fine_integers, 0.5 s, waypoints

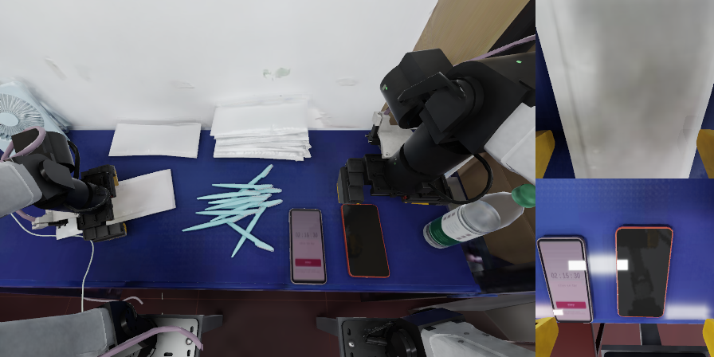R 225 -183 160, 6 0 -100, 0 -100 0, 94. L 254 349 29, 25 8 -97, 92 28 26, 94. Camera 54 2 549, 46 1 -89, 1 -100 -1
22492,-18343,16041,-31356,45,-879,9362,25424,34871,2880,17623,23867,3168,9400

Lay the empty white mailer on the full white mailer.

22498,-18337,16036,-31356,45,-880,9396,27240,35439,3055,17638,23860,3168,9400
